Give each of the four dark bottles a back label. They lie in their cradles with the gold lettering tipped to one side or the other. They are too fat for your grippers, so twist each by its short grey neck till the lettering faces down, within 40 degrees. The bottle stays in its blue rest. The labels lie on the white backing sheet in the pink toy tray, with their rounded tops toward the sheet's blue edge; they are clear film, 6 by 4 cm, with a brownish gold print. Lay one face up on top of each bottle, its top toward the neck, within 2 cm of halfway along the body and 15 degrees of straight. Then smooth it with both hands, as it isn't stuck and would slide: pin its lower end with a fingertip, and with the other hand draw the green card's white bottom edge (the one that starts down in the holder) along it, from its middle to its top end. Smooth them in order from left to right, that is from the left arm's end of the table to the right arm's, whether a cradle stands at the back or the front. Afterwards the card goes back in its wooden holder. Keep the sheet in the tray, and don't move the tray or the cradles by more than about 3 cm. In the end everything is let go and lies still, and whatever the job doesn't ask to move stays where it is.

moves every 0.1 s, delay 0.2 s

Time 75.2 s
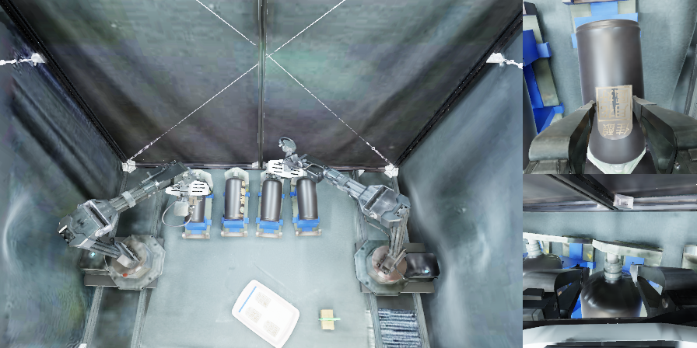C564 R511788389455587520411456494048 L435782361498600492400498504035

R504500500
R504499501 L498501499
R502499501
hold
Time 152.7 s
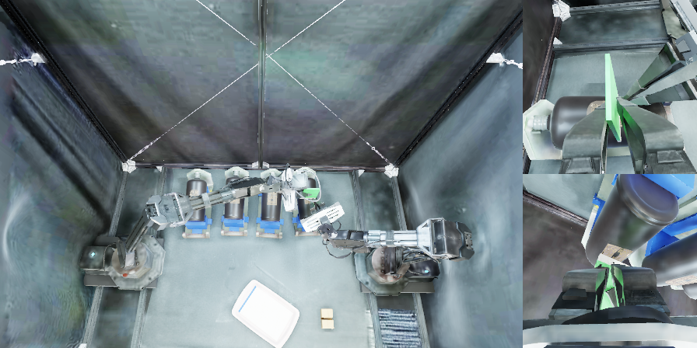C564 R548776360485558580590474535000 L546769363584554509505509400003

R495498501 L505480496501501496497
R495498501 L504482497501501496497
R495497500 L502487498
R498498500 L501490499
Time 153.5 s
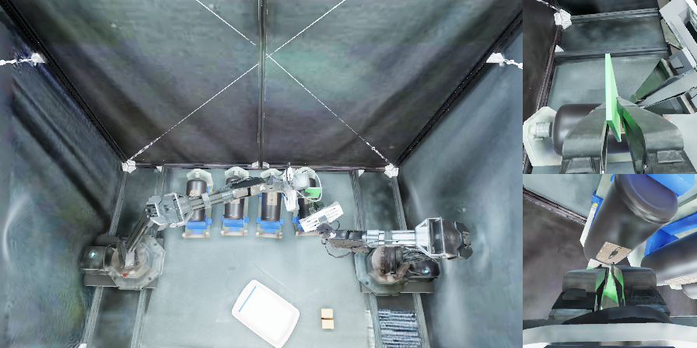C564 R547776360485558580590474536000 L547766362585552509505509401003

hold
hold
hold
hold
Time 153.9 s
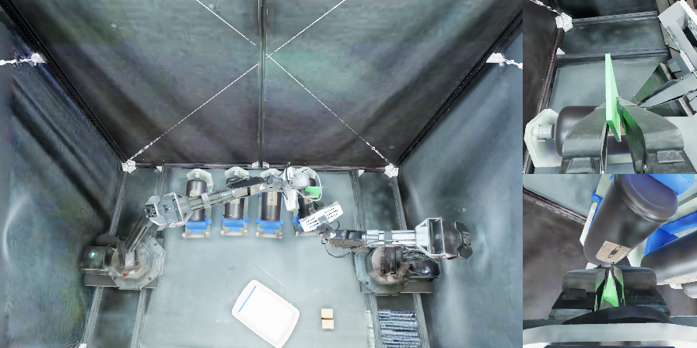C564 R547776360485558580590474536000 L548765362586551509505509401003

R500503500 L499503501
R500506501 L499506502
R500512502 L499512503
R501517504 L498520505
R503518504 L497524507
R505515504 L497528507498498503497
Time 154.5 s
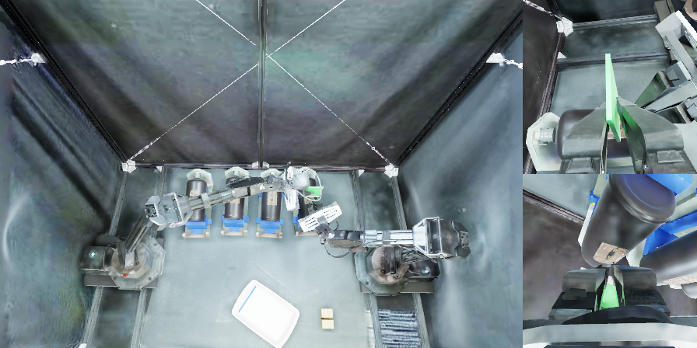C564 R546777361484557581590475535000 L548764362587549509504511401003

R505512503 L496529508498498504497
R505510501 L496530507498499504497
R505507501 L496528506498499504497
R505505501 L496526506498498504497
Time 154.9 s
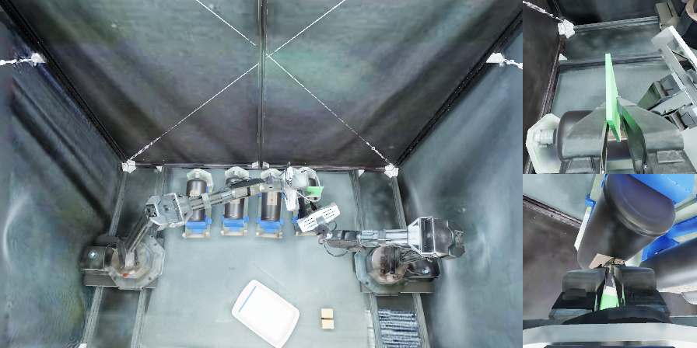C564 R545781362484557581590475536000 L548765363587548509504511401003

R506504500 L496525505498499504497
R506504501 L496525505498499504497
R505505500 L496525505497499505497
R504503500 L497518504498499504497
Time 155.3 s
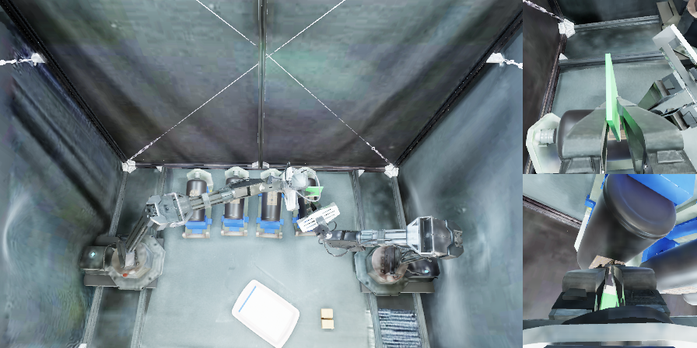C564 R546781362484557581590474536000 L548767363587548509504511401003

R504503500 L498510502
R504502501 L499505501
R503502500 L500503499
R502502500 L499503499
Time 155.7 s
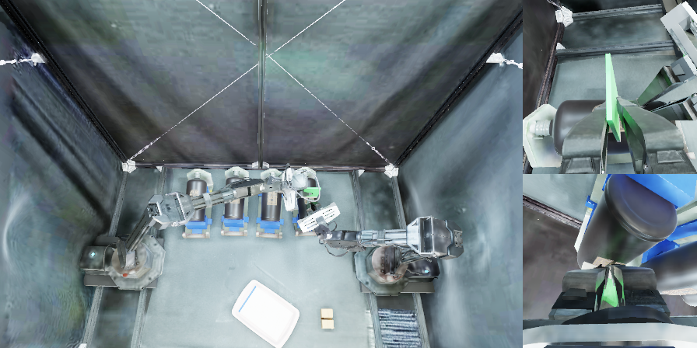C564 R546782362484557581589474537000 L547771364586551509505510401003

R502501500 L500503499
R502501500 L500502499
R502501500 L500503500
R502501500 L500503499
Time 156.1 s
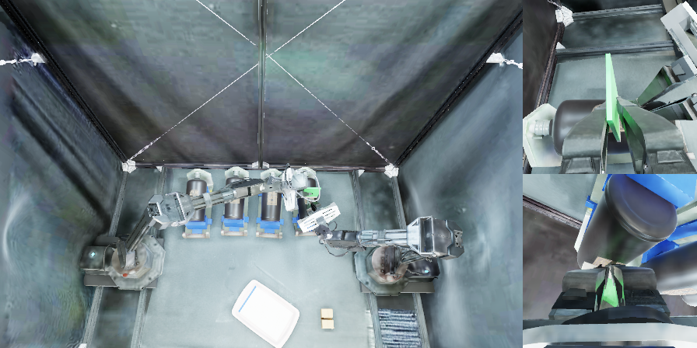C564 R546782362484557581589474537000 L547771364586551509505509401003

R502501500 L500503500
R502502500 L499503501
R502501500 L500502500
R502501500
R502501500
R502502500
R502501501 L500501501
R502502500 L500501503
R502501501 L499499509
R502501501 L499497516
R502501501 L498495523
L497493531
L495491537
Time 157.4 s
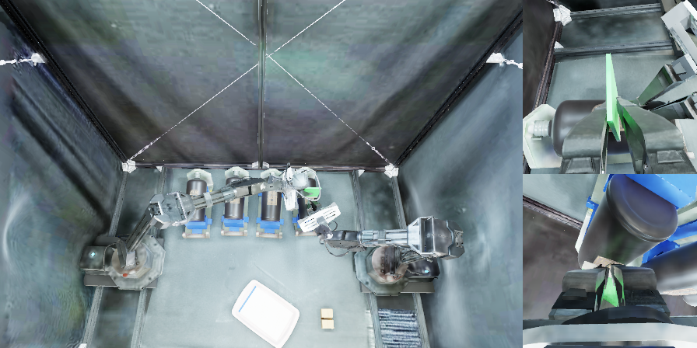C564 R546782362484557581589474536000 L548771365585552507503508400003

L494489542502497498497
R498501499 L492489543502496498497
R498501499 L491488545503495498497
R498500499 L490487543503495498497
